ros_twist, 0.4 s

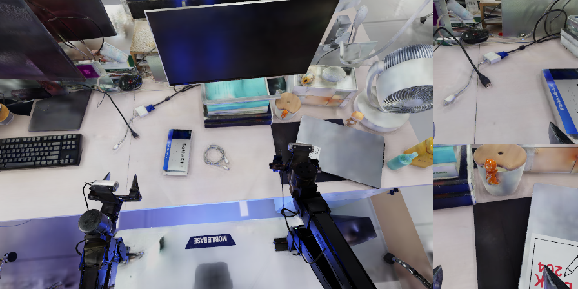R 291 -315 115, 87 -15 -46, -17 -99 1, 74. L 240 278 133, 98 -11 -18, -11 -99 0, 87. Camera 3 -45 890, 40 -1 -91, -6 -100 -2

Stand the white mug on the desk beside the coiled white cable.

right_twist: {linear: {x: 0.141, y: -0.005, z: 0.018}, angular: {x: 0.13, y: 0.59, z: -0.19}}
right_gripper: {position: 0.058}
left_twist: {linear: {x: 0.000, y: 0.000, z: 0.000}, angular: {x: 0.00, y: 0.00, z: 0.00}}
left_gripper: {position: 0.087}
